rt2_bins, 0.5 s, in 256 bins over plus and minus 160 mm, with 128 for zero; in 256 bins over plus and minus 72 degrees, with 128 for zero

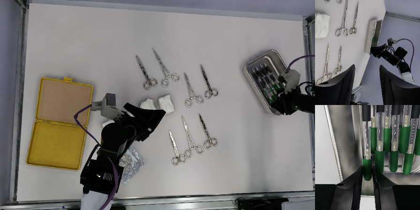R 395 -367 37, 32 21 -92, 49 -87 -3, 15. L 340 117 193, 70 -56 -45, 34 -29 90, 39. Camera 303 199 850, 10 -13 -99, -1 -99 13

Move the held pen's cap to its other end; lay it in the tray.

0 128 128 127 128 128 127 164 128 128 128 128 128 128 133
